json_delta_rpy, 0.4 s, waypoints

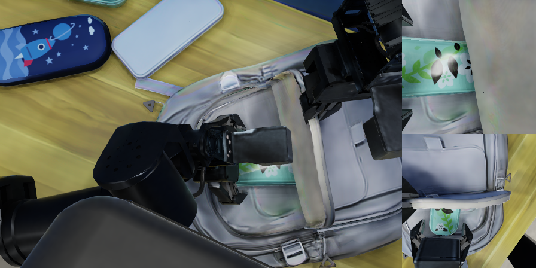R 353 -60 220, -32 6 -94, -54 81 23, 6. L 266 -4 71, 19 -40 -90, -90 -44 0, 96. Camera 156 14 914, 15 7 -99, 43 -90 0

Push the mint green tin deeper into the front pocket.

{"right": {"position": {"x": 0.0, "y": -0.1, "z": -0.1}, "grip": 0.00}, "left": {"position": {"x": -14.2, "y": 28.7, "z": 0.0}, "rotation": {"roll": -2.0, "pitch": -1.1, "yaw": 0.2}, "grip": 0.72}}
